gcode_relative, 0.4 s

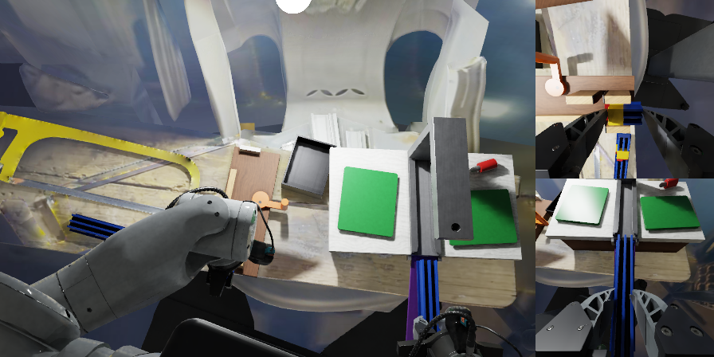R 205 -218 95, 46 15 -87, 32 -95 0, 26. L 192 136 58, -2 0 -100, -98 -17 2, 51. Camera 88 22 992, 27 10 -96, 35 -94 0

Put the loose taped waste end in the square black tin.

T1 G91 G1 X7.3 Y2.3 Z0.3 A-0.2 B0.6 C0.1 S0.0
T2 G91 G1 X30.7 Y-0.1 Z22.4 A-3.4 B-0.9 C-0.3 S9.5
